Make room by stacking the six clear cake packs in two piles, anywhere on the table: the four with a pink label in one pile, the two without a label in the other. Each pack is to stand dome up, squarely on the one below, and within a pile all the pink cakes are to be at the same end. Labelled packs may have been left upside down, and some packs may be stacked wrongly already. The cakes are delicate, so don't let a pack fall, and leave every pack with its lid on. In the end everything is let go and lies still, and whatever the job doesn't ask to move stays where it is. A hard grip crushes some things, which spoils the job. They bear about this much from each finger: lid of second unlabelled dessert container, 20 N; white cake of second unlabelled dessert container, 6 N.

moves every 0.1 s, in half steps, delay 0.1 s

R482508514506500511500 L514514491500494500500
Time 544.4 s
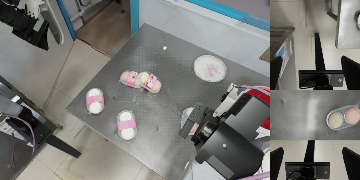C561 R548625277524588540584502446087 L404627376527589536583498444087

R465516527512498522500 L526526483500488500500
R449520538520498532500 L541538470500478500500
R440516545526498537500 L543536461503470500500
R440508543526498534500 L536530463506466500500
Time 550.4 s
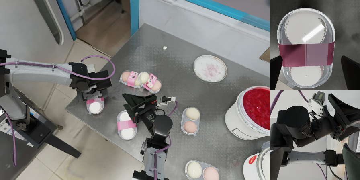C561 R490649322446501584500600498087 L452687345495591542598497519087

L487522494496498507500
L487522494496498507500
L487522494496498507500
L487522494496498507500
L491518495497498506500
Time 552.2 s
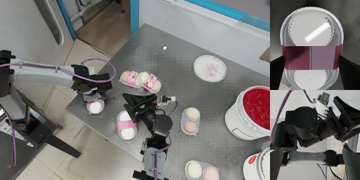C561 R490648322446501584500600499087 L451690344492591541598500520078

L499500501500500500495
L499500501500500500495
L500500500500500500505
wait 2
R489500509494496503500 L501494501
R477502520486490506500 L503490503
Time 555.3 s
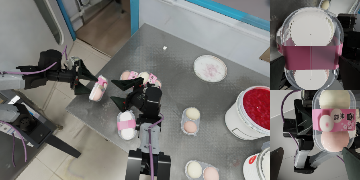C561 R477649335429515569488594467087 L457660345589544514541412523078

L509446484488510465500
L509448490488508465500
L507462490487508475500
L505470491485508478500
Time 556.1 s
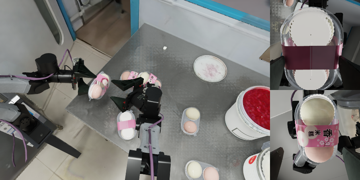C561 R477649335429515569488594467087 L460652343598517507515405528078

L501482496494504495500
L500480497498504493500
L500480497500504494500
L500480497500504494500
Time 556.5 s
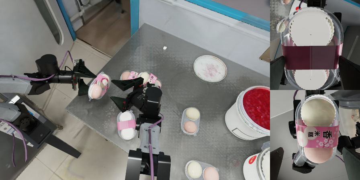C561 R477649335429515569488594467087 L460652343598516506514406532078

L500482500
L501482501
L500484503
L502484504
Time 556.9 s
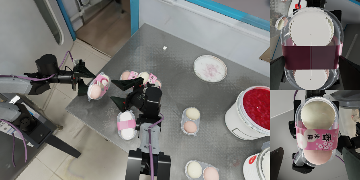C561 R477649335429515569488594467087 L460652342599516504514407533078

L502484504
L503486503
L503486503
L503486503
L503488503
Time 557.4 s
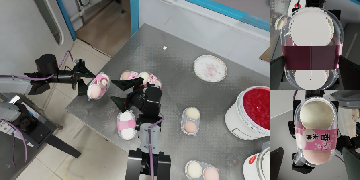C561 R477649335429515569488594467087 L460651342599515504513406532078

L501492501
hold
hold
hold
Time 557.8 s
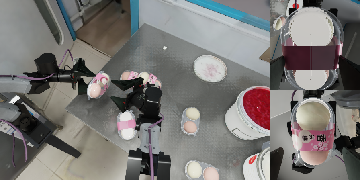C561 R477649335429515569488594467087 L460650343599514504512406531078

R485498505501502499500
R467496510
R455496516
R461496522
R476498521500506500500
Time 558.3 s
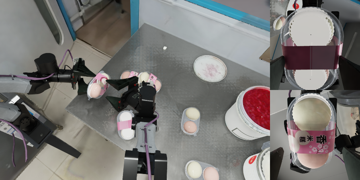C561 R471648335427515567489594467087 L460650343599514504512406531078

R483498519501508501500
R485498516503506500500
R487498515
R488498513
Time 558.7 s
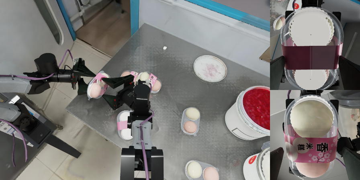C561 R467649337428515568489594468087 L460650343599514504512406531078

R488498513
R491498510
R491498510
R491496510
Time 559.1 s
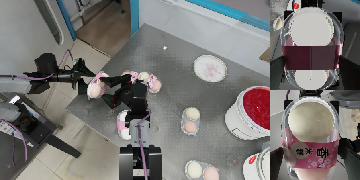C561 R465649338428515568490594468087 L460650343599514504512406531078

R493496510
R498498509
R500498506
R500498506
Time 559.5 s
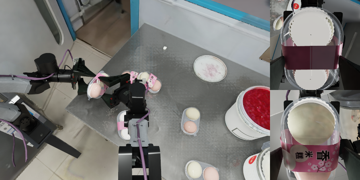C561 R464649339428515568490594468087 L460650343599514504512406531078

R500496506501504501495
R500496506501504501495
R500498503499502501490
R500500503499502501490
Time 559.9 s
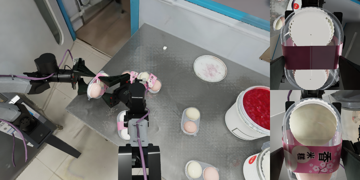C561 R464648339429515569489594469082 L460650343599514504512406531078

R501500501499502501490
R501500501499502501490
R501500501500500500490
R501500501500500500495
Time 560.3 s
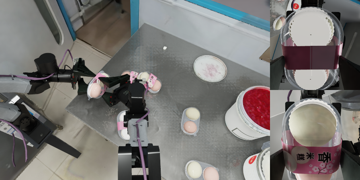C561 R464648339429515569489594468075 L460649343599514504512406531078

R501500501500500500495
R501500501500500500495
R501500501500500500505
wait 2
L500500500500500500514
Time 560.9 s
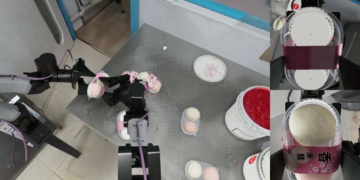C561 R464648339429515569489594468075 L460650343599514505512406531078

L500500500500500500510
L500500500500500500507
R500496497
R500494497
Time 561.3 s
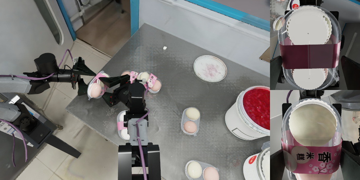C561 R464649340429515569488594467075 L460649343599514505512406531087

R500494497
R499494499
R497494497
R500496497
R501496499
R504494496 L496502502
R508496494 L489502503
R518496489 L483502506
R528496484 L476502508
R533502481498498490500 L469506507
R531508477496494480500 L466512504
R520512481500490467500 L454514507502506507500
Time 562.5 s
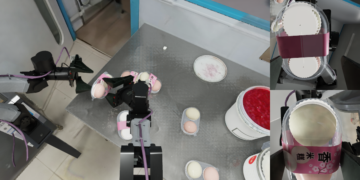C561 R468652339431521569490592462075 L457647346599512507509405531087

R512504492509486457500 L441516509505508513500
R504500501513486453500 L427506512513512515500
R503502508517486451500 L424488515523516513500
R502500510516490461500 L441480509527518506500
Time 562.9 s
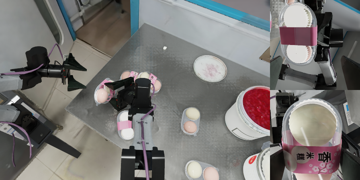C561 R470658338433540562509588454075 L447650350597523508519409536087

R499508510514490461500 L439478507531520504500
R495520509505490462500 L432484509529520507500
R493524510504492463500 L435484512530518506500
R494536516502490459500 L444484514536520503500
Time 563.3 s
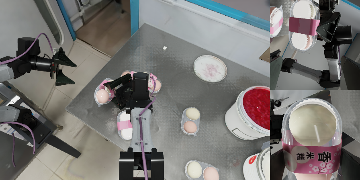C561 R470659338439551560528585456075 L436647353595531505527409532087

R494550516496490453500 L448490515533520503500
R494558516495490449500 L465498512528516501500
R495556517495490446500 L485500508528514496500
R498556520496492445500 L496502499518510495500
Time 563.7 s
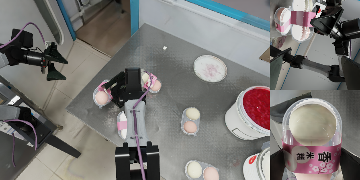C561 R468665339448566554548575454075 L428645356594534503533408521087

R500556521496492445500 L497504497507506495500
R501558520494492444500 L499504499501504496500
R502558518492492444500
R502558518492492444500 L499504499
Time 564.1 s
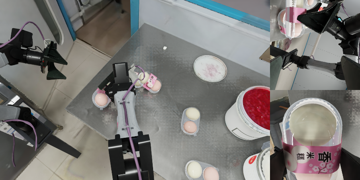C561 R465673341465580548568557454075 L428645356594533503533407515087

R505558518493492445500 L499504499
R506558517493492442500
R508558515493494442500 L500504497
R508558515493494442500 L500504497
